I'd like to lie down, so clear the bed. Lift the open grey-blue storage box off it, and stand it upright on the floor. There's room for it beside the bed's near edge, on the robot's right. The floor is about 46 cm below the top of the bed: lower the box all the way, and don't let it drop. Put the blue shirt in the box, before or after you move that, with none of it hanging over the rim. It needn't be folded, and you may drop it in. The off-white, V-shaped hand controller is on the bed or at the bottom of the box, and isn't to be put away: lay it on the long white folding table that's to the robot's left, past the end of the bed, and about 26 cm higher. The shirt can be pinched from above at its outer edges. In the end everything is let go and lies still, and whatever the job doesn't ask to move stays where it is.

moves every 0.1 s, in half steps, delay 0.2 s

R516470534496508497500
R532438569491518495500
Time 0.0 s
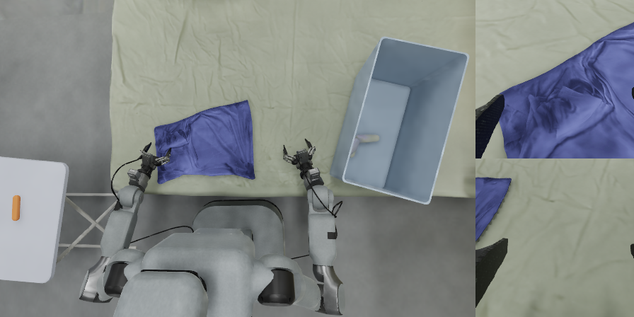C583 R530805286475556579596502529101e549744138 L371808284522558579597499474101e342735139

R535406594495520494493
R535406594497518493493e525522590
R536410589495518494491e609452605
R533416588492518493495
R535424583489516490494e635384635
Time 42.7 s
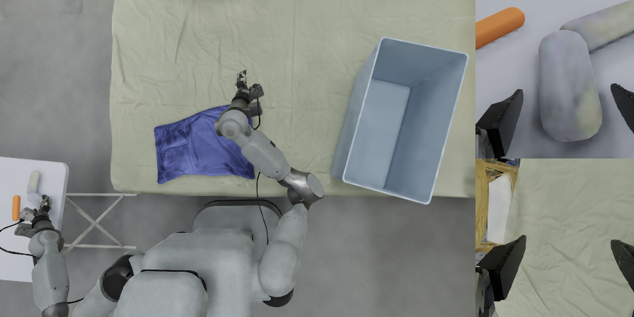C583 R481760344508569572528568432074e532744230 L238775215435563543556501583073e339692115

R483522464491502509500 L515458499
R484522466489502510500 L522462505
R478530453485500511500 L537454503
R473538442484500512500 L542442505
R481522465491500509500 L528464507
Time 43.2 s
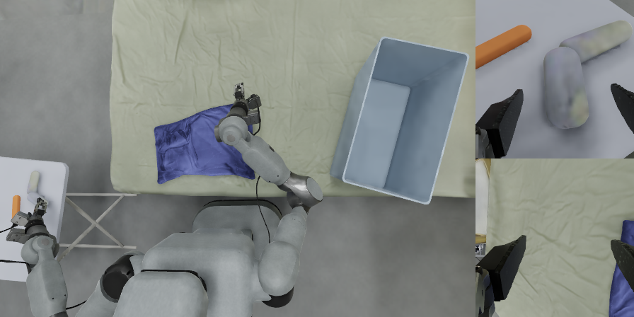C583 R476768332502577564521562424074e532747226 L243763213435563543556501583073e343688110

R484522466491500509500 L534472515
R479534450485502511500 L548470517
R475538441483500510500 L558462525
R485518467491498504500 L538476520
R485520467492500506500e504506489 L541478521
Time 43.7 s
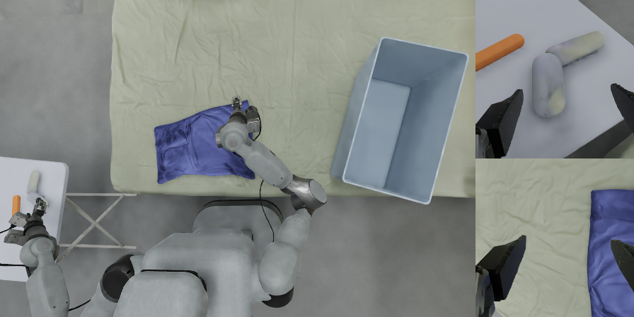C583 R470776320494584553514554417074e536747224 L253753215435563542555501583073e348686107

R477530451487500510500e504512480 L551476520
R472540440485500511500 L563468530
R483526464492500506500 L541480521e503480496
R482526462490500507496 L540480519e501476497
R474530450487500510500 L551476520499502498500
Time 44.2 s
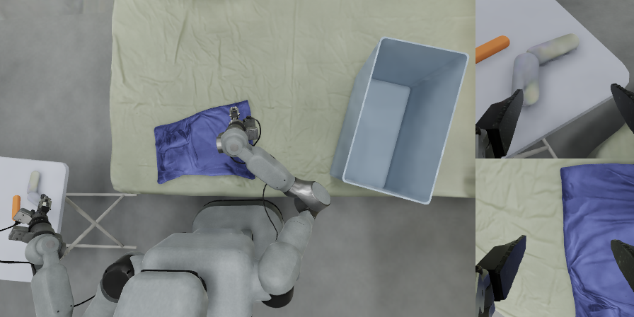C583 R465783309488589545510546412074e539747222 L264747220435563543555501583073e350685105

R470538441485500511500 L563468530
R481522465491500509500 L540480519
R481522465491500509495 L540482519
R476528454489502510495 L551476520
R469538439485502511500 L563468530
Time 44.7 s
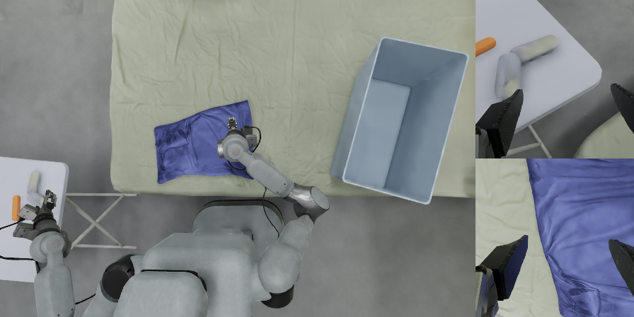C583 R460790298481591536507538408071e538751216 L274741224436563543556500583073e350683105

R480522463490500507500e481524469 L542480522
R481522465492500506495e479524466 L517492512e500490500
R473528453489502510495 L504500503e502488499
R469538439487500510500
R481522465493500508500 L504500503
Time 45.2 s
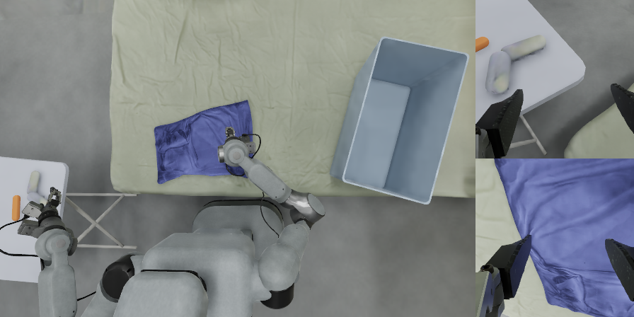C583 R454797287474593527504529404065e535756209 L282737227436563543556500583073e350682105

R481522465492500506493 L504500503
R474528455491502509493
R467536440487500510495
R479522461492500506500
R480520467494500505492e483514468
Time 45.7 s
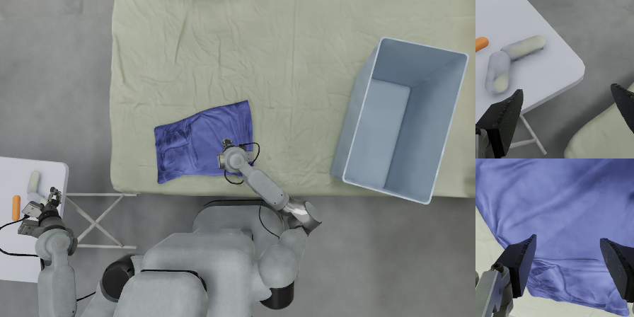C583 R448805275468593519502521402057e533760200 L283737227436563543556500583073e349681105

R473528453491502509492e478518457
R467538438487502510495
R482524462492500506500
R481522465492500506492
R474528455490500507492
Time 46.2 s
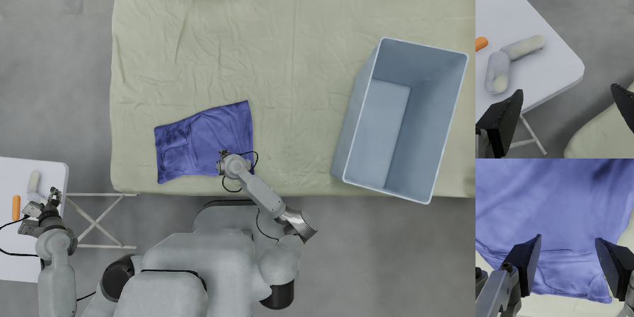C583 R442812264462592512500513401049e530763191 L283737227436563544556500583073e349681105

R471536443488500508494
R480524463494500505500
R483520468493500503492
R482518471494500505492
R484518470494500505494
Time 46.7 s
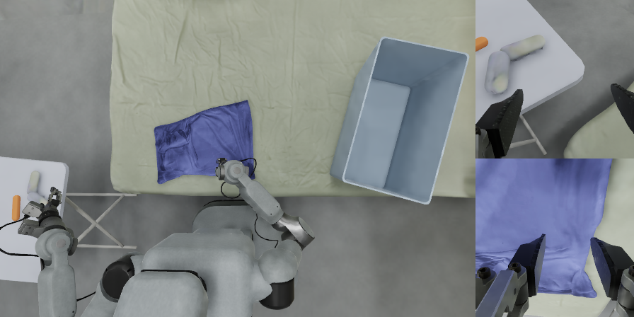C583 R437818255457590506499506400041e527765184 L283737227436563544556500583073e349681105

R489516476
R491510485496500502500
R491508485
R491508485497500504500
R491510485
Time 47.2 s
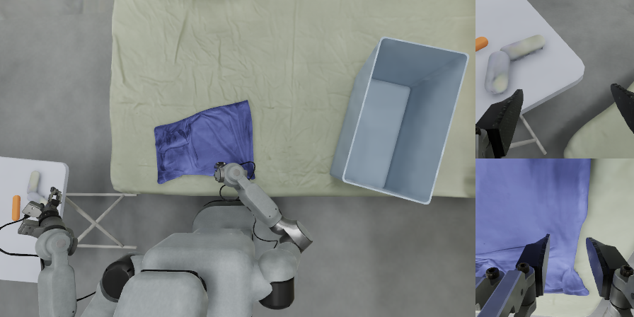C583 R434821249455589503499503400034e526765180 L283737227436563544556500583073e349681105

R493510486
R492506488496500502500
R494504492
R496502495
hold
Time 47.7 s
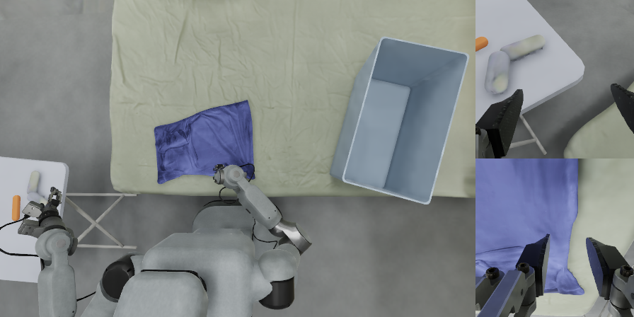C583 R432823246453588501499501400034e525766178 L283737227436563544556500583073e349681105

hold
R491528495
R485550492
R489552485
R490542487
R489536492
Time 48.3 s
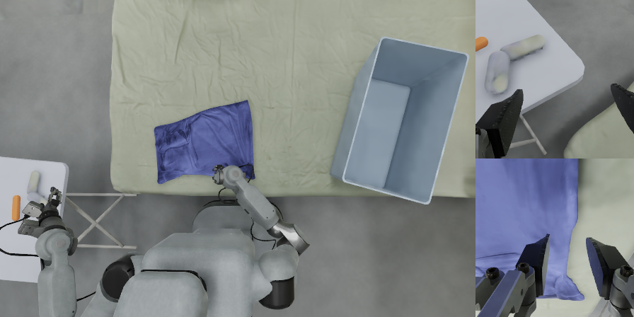C583 R430829246453588501499501400034e523766176 L283737227436563544556500583073e349681105

R491530491
R494524492
R492520493
R492516493
R493514494
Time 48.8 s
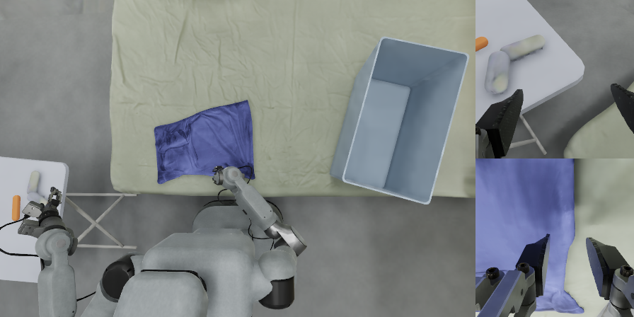C583 R429837245453588501499501400034e520767174 L283737227436563544556500583073e349681105

R494514496
R496516495
R496514495
R497510495500498500466
R499508494500498500466
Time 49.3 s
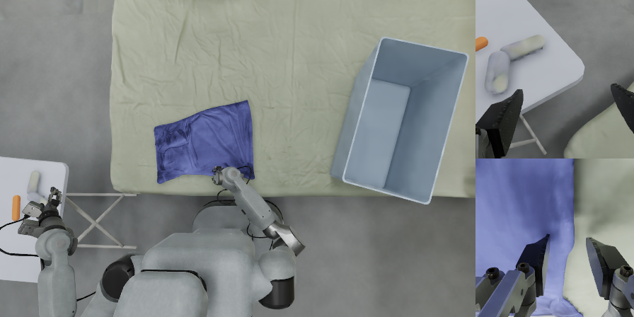C583 R427840245453588501499501400034e519767174 L283737227436563544556500583073e349681105

R502506490497500499477
R505508496497500499491
R505506496499500498491
R505506496499500498491
R505506496
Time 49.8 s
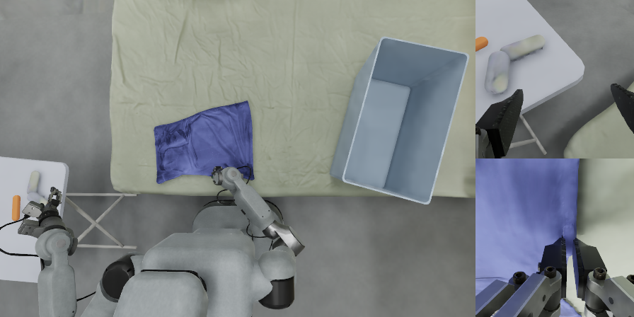C583 R426840244452588501500501400009e519767174 L283737227436563544556500583073e349681105

R503504496
R503504496
R503504496
R501502497
hold
R517462518506500499491
R534422539513500500491
R536394563519500502491
R532384573521502503491
R536388576523502502491
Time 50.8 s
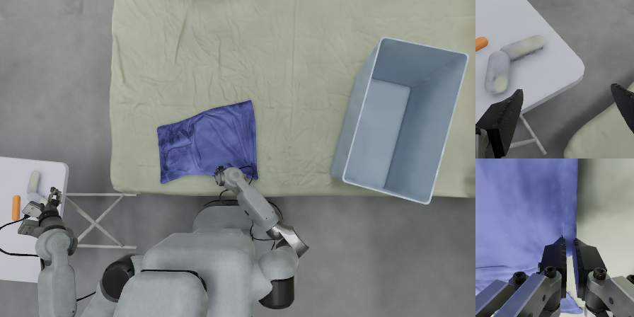C583 R432833246454589503500504400009e523766174 L283737227436563544556500583073e349681105

R539392574521500503491
R542396580521500501491
R546400582521502501491e520492533
R547404582521502501491e517492532
R550408583521502501491
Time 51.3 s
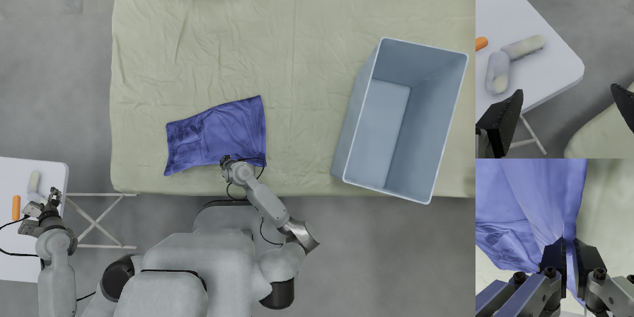C583 R444810262455588517499518402009e533763181 L283737227436563544556500583073e349681105

R551408584521502501491
R551408584520502500491
R550408583520502500491
R550408583521502501491
R552408582520502500491e540470552
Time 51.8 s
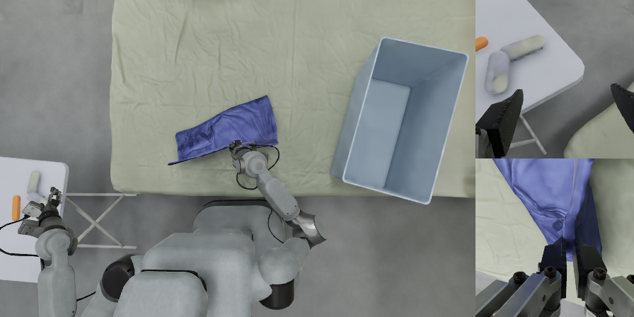C583 R458792281457585529498532405009e539760190 L283737227436563544556500583073e349681105

R554408581520502500491e546462556
R554408583520502500491
R554412581520502500491
R551410580520500500491
R553408579520500500491e545452548
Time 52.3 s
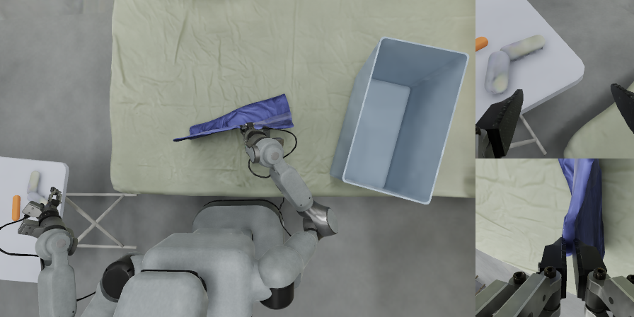C583 R473773299459581542496544410009e548752201 L283737227436563544556500583073e349681105

R553408579520502500491e550444545
R557410579519502498491
R548410574517500499491
R554406576519502498491
R554402572520502500491e528452536
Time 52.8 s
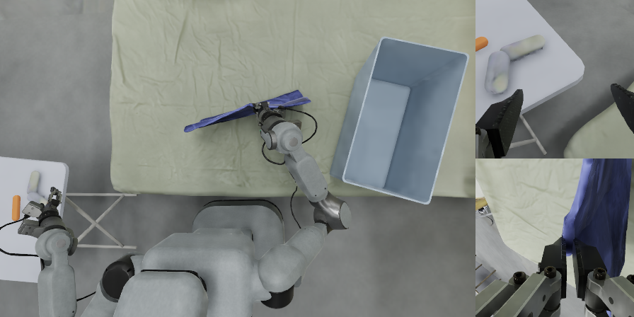C583 R487754318461576552496556417009e556743211 L283737227436563544556500583073e349681105

R551402566518502500491e530448535
R554398563514502498491
R548396559514502498491
R550390554515502499491
R550388549513502500491
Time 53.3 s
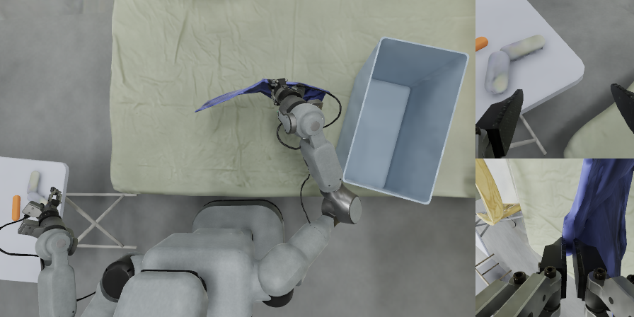C583 R502734334464570562495565424009e561732219 L283737227436563544556500583073e349681105

R552384544513502498491
R550380541513502498491e517434536
R526418523509500500491e514454520
R504462509
R487490500
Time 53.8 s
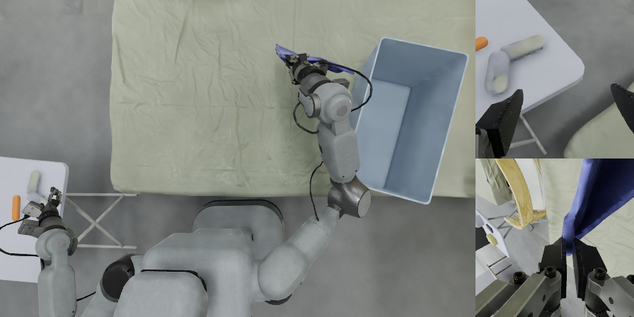C583 R516711345467565568494570429009e563721228 L283737227436563544556500583073e349681105

R487488500
R488486499
R488484499
R491486500
R496490500
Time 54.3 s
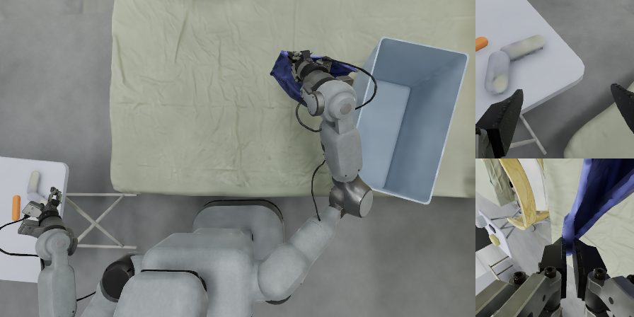C583 R516709345467565568494571429009e564719228 L283737227436563544556500583073e349681105

R498494501
hold
hold
hold
hold
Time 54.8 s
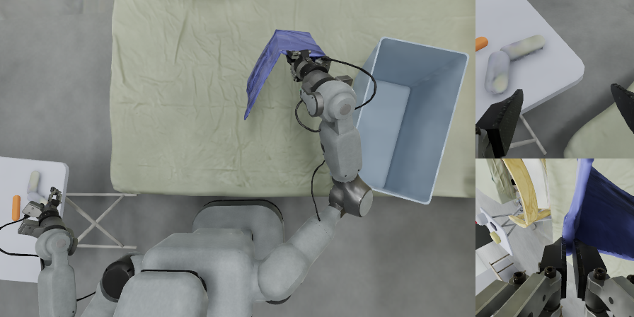C583 R515708345466565569495571430009e563719229 L283737227436563544556500583073e349681105

hold
hold
hold
hold
hold
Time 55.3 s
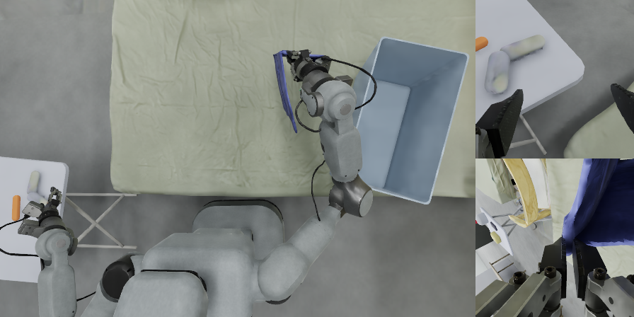C583 R515708345466564569495572430009e563719229 L283737227436563544556500583073e349681105

hold
hold
hold
hold
hold
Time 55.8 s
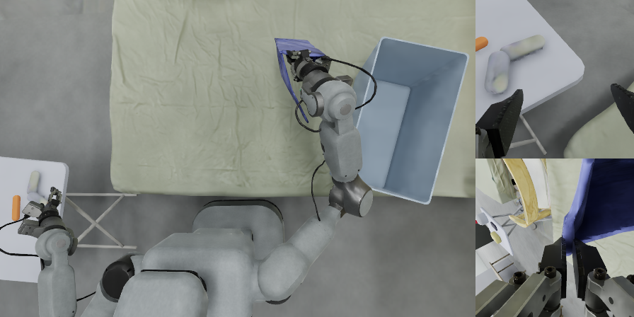C583 R515708345466564569495572430009e563719229 L283737227436563544556500583073e349681105

hold
hold
hold
hold
hold
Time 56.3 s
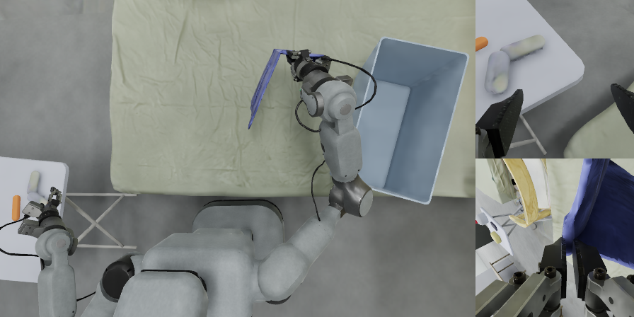C583 R515708345466564569495572430009e563719229 L283737227436563544556500583073e349681105

hold
hold
hold
hold
hold
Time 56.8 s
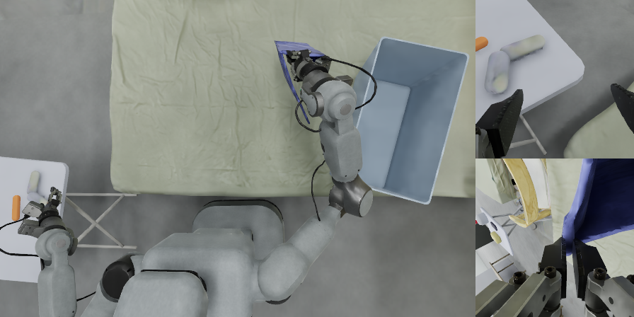C583 R515708345466564569495572430009e563719229 L283737227436563544556500583073e349681105

hold
hold
hold
hold
hold
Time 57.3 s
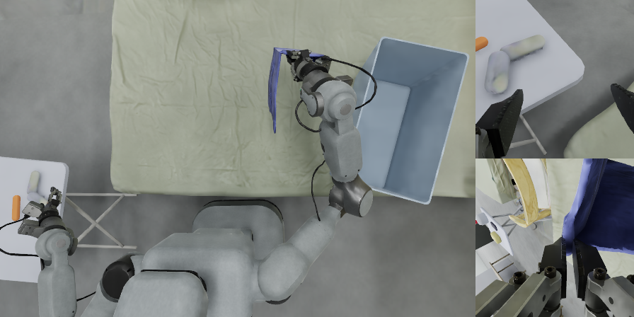C583 R515708345466564569495572430009e563719229 L283737227436563544556500583073e349681105

hold
hold
hold
hold
hold
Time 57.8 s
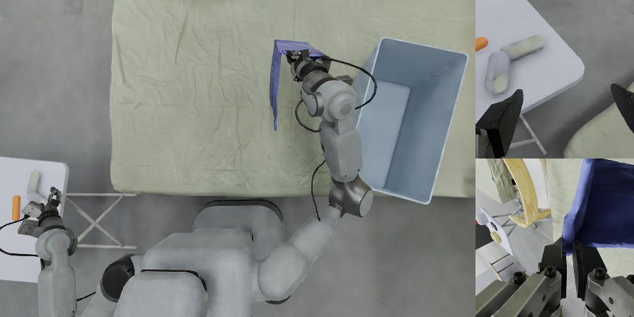C583 R515708345466564569495572430009e563717230 L283737227436563544556500583073e349681105

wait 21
R520458506502502499491
R540414514501504497491
R554384521504506498491
R555386523505506497491
R554394521503504496491e516412519
R556394520503504496491e523400511
R560392520503506496491
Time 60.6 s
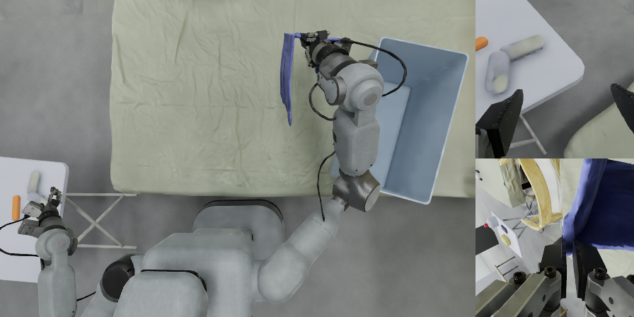C583 R525686349469564570494573432009e564704236 L283737227436563544556500583073e349681105

R558392519504506498491
R564398514504506498491
R574402507503508496491
R589416496504508498491
R599426484505506497491
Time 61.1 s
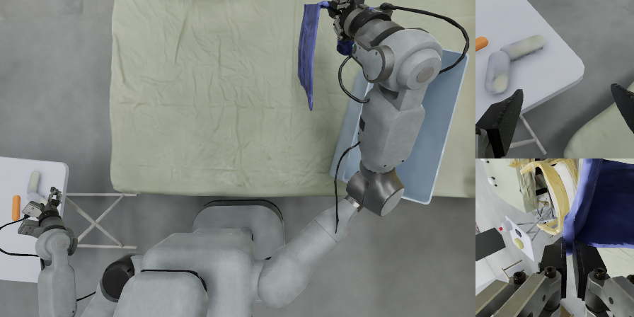C583 R539659353473562574494575434009e567681237 L283737227436563544556500583073e349681105

R594456478505506497491
R578476474505506497491
R568488475505504497491
R545488483
R546492480504502500491
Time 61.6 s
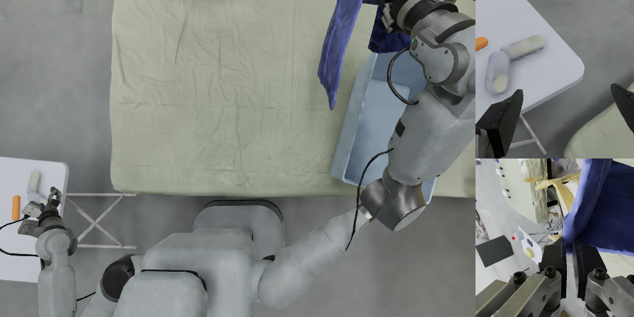C583 R560646348478559578493578438009e572671231 L283737227436563544556500583073e349681105

R553496473506502499491
R572498466508504498491
R549500477
R543502480504502498491e508520489
R552502473506502499491e510524489
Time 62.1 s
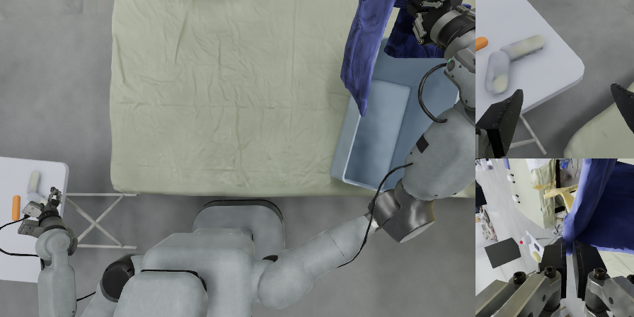C583 R574644342480555581493582443009e577673224 L283737227436563544556500583073e349681105

R566502467506502499491
R551502476
R547502478504502500491
R553502473506502499491
R571502464506504499491e511518481
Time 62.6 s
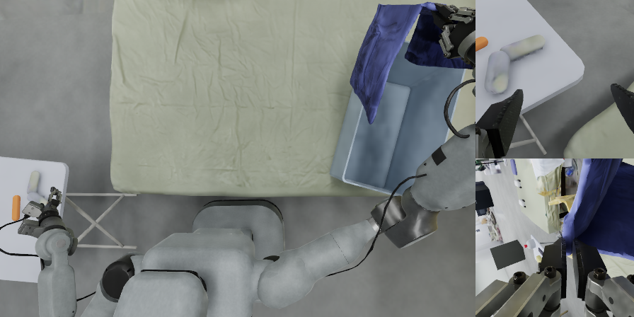C583 R587644336482552584494584446009e580677220 L283737227436563544556500583073e349681105

R547500478e502514495
R546502480504502500491
R558502473505502497491
R570502465506504499491
R549502477e502512495
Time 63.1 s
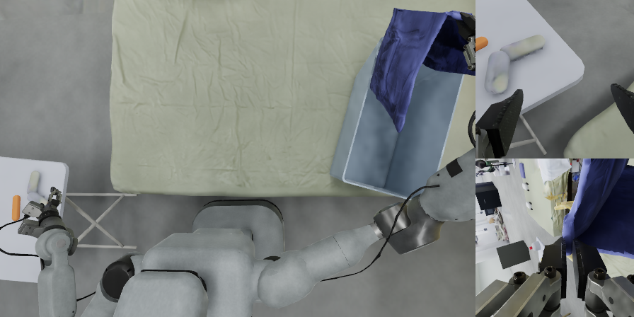C583 R600644329484548586495587451009e583679215 L283737227436563544556500583073e349681105

R538504482503502501491e498512505
R531500485504502500491
R534502484
R531502485
R524500489502502499491
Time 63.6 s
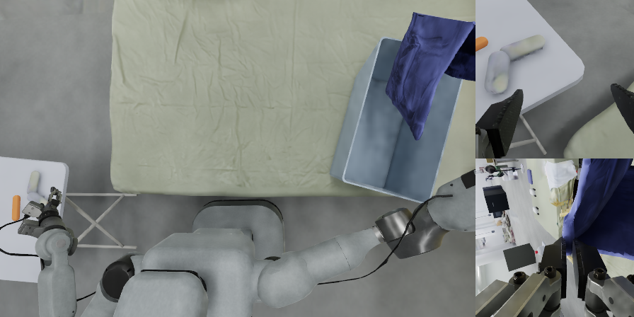C583 R611644324486544588494589454009e584681212 L283737227436563544556500583073e349681105

R520500491
R516502492
R514502493503500501491
R515500491
R517502490e498504505
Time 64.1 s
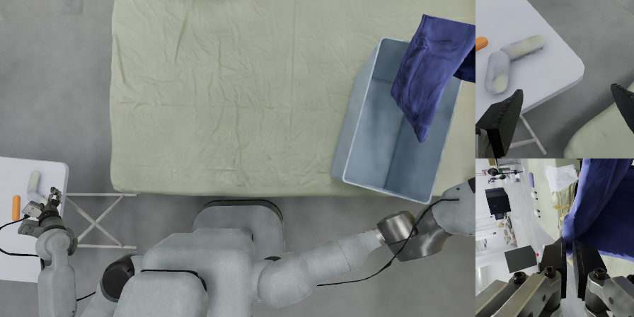C583 R616644322486543589494589456009e585681211 L283737227436563544556500583073e349681105

R511502495e497504508
hold
hold
hold
hold
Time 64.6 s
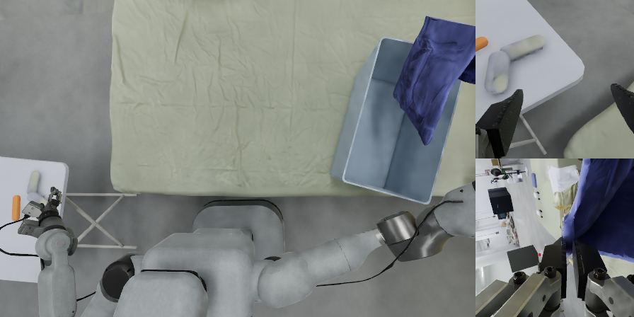C583 R619644320486542590494590457009e585681210 L283737227436563544556500583073e349681105

hold
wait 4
R493528494500502500491
R486556489
R483576484496504497491
R487548491
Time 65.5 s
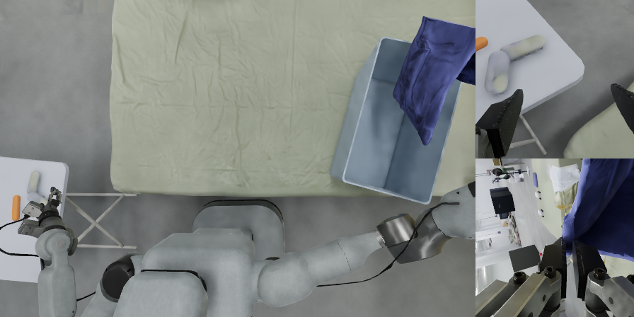C583 R618647320487542590493590457009e586684208 L283737227436563544556500583073e349681105

R485544492499502498491
R485552487500504500491e498558472
R482570484
R485546492500502500491
R489546492e486552502
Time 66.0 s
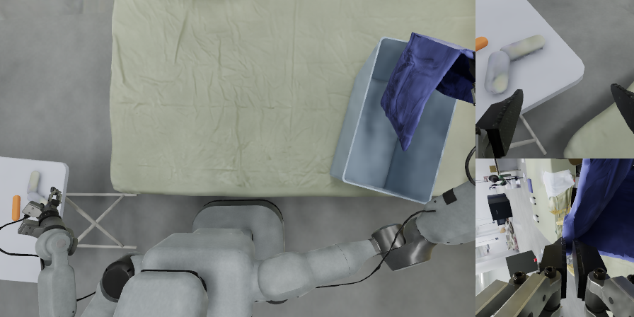C583 R615660317490543590492590456009e587696199 L283737227436563544556500583073e349681105

R489556490498502501491e479562508
R484570490
R490540494498502501491
R496540495
R497554495497502504491
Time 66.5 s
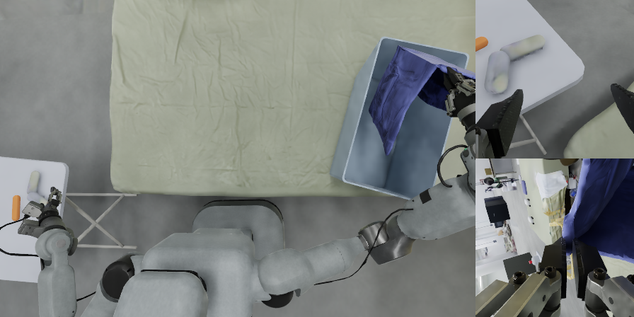C583 R612677315491545589491589454009e583712198 L283737227436563544556500583073e349681105

R495570498495500504491
R496544497e496520478
R498532496498500501491e500510476
R500532496
R499532498496502502491
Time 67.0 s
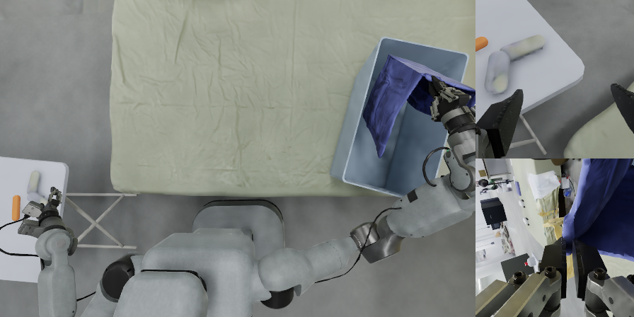C583 R611690314490547588489587452009e580720196 L283737227436563544556500583073e349681105

R498526501
R500518500
R497516499
R497512499e504500485
R500510500500500500491e506496484
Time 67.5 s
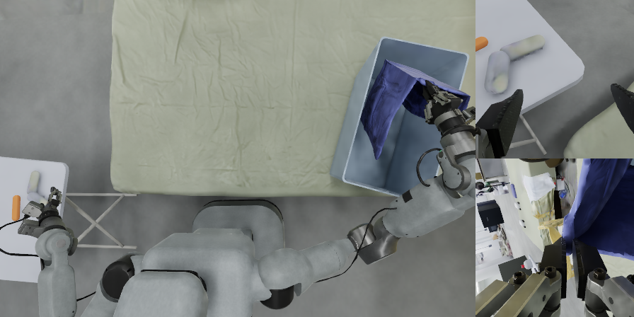C583 R611697314491548587487586451009e579723193 L283737227436563544556500583073e349681105

R501512497
R499512498499500503491
R498506501
hold
hold
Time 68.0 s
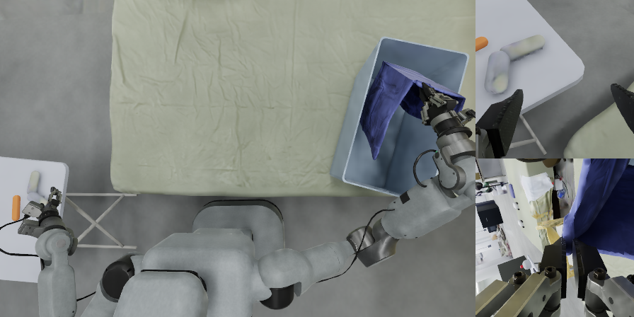C583 R611701313490549587487586450009e578725191 L283737227436563544556500583073e349681105

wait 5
R502528499498500501491
R502560499495500503491
R502582499491500504491
R502550499
R504546498496502502491
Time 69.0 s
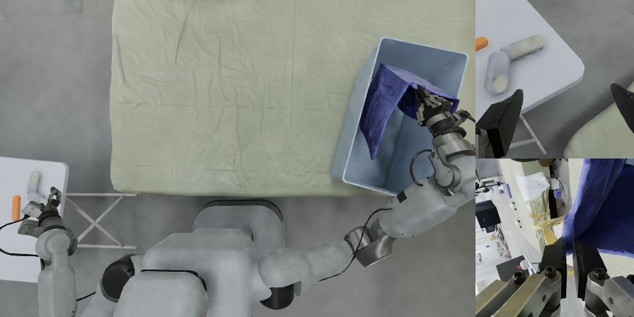C583 R611708314489551586486584448009e577727190 L283737227436563544556500583073e349681105

R504562500494502501491
R502582499490500502491e491516482
R500552500
R500552496495500503491
R500564496495500503491
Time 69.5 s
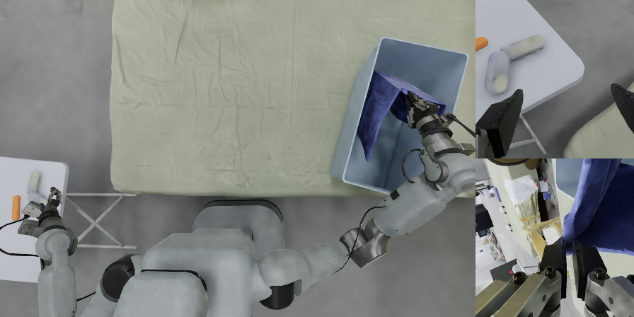C583 R612722314489555583483581444009e574731188 L283737227436563544556500583073e349681105

R501582493491500504491
R502552495495500503491
R496540478493500503491
R491546458491498504491
R490556450491498504491
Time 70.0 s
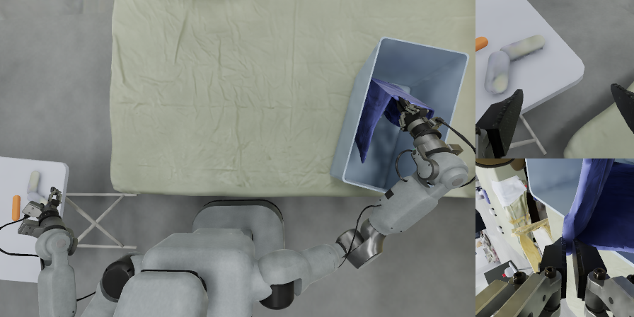C583 R611736312488558580481578440009e572735186 L283737227436563544556500583073e349681105

R495538467492500502491e497506466
R491534462492500502491e499502461
R487542444490498502491
R485554432486498504491
R489542454490498502491
